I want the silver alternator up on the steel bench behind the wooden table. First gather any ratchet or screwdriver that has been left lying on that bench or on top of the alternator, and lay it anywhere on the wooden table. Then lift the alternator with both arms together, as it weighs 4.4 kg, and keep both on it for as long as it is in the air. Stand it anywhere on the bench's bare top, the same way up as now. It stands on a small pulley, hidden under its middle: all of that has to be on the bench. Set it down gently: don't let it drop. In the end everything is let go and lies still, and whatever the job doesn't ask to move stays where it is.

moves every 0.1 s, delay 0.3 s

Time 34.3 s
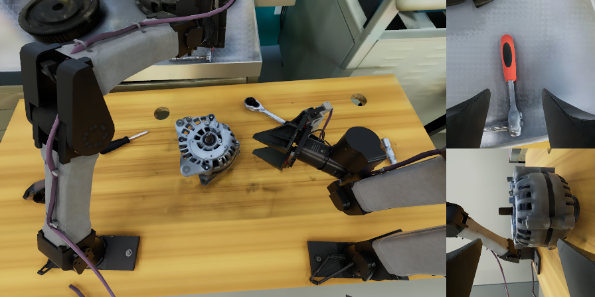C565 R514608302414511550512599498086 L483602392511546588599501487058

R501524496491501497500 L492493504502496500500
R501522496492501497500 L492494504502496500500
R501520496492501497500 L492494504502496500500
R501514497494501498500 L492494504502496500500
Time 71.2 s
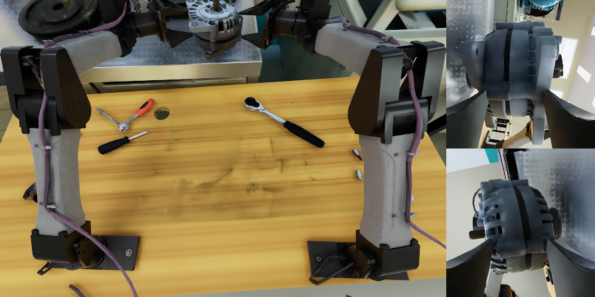C565 R508595393420524555515597479061 L471593392587512547507401513062

R462488477505486502490 L529483481506509500490
R462491477504486502490 L529486481505509500490
R463493477503486502490 L529488481504509501490
R463494476503487502490 L529490481503509501490
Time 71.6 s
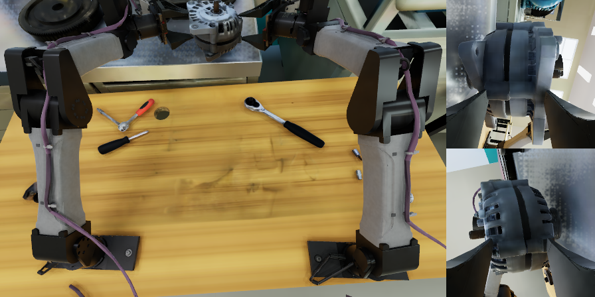C565 R508596394420524555515597479061 L471594393587512547507401512062

R463494476503487502490 L529490481503509501490
R464496476502487501490 L528492481503509501490
R464499477501487501490 L528496481502509501490
R464503477501487501490 L528501481501508501490
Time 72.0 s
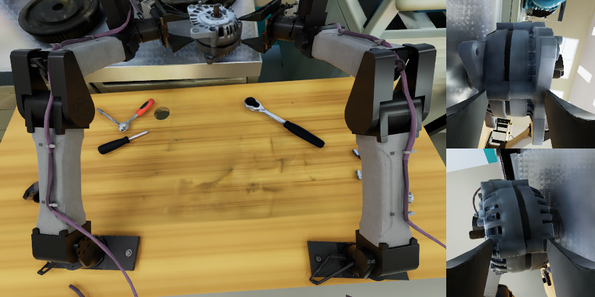C565 R508599394420524555515597479061 L471597393587512547507401512062

R465506477500487501490 L528505481500508501490
R465510477499487500490 L528510481499508501490
R465514477498487500490 L528514481498508502490
R467518478498488500490 L526518482497507502490
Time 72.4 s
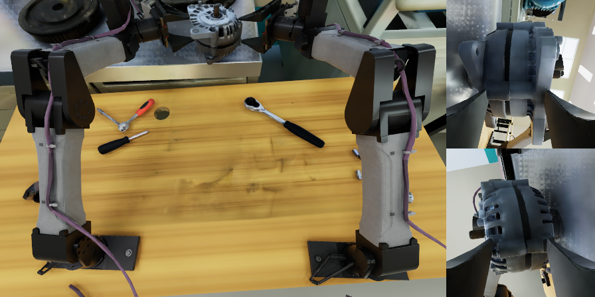C565 R508599394420523555515597481061 L471597393587512547507401511062

R470521479497489500490 L524522483496507502490
R474525481496490499490 L520527484495506503490
R477529483495491499490 L517531486494505503490
R481533485494492499490 L513535488494504503490
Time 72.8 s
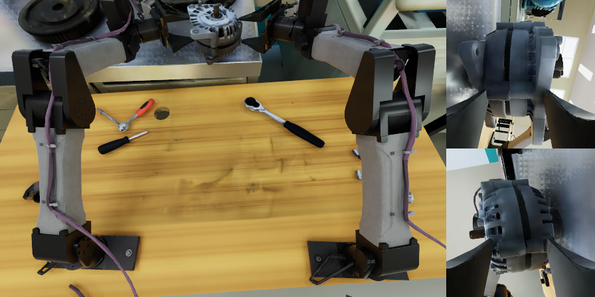C565 R508599394420523555515597482061 L471597393588511547507401510062

R485537486494493498490 L510540489493503503490
R485537487493493498490 L510539489492502503490
R488540489492494498490 L508542491491501504490
R491542490492495497490 L505545492490500504490
